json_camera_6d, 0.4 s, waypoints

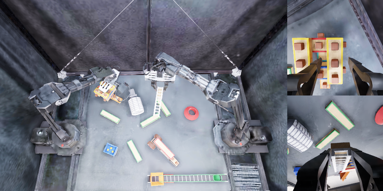R 90 -31 961, 8 62 78, 97 12 -19, 31. L -223 -64 1101, -21 26 94, 50 -80 33, 55. Camera 1056, -2 -40 -92
{"right": {"position": [0.090, -0.031, 0.961], "rotation": [0.214, -0.772, 0.598, 0.974, 0.122, -0.192], "gripper": 0.031}, "left": {"position": [-0.223, -0.064, 1.101], "rotation": [-0.842, -0.539, -0.032, 0.500, -0.800, 0.333], "gripper": 0.055}}

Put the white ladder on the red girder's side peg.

{"right": {"position": [0.090, -0.031, 0.961], "rotation": [0.214, -0.772, 0.598, 0.974, 0.121, -0.192], "gripper": 0.000}, "left": {"position": [-0.227, -0.064, 1.105], "rotation": [-0.846, -0.533, -0.035, 0.492, -0.804, 0.334], "gripper": 0.056}}
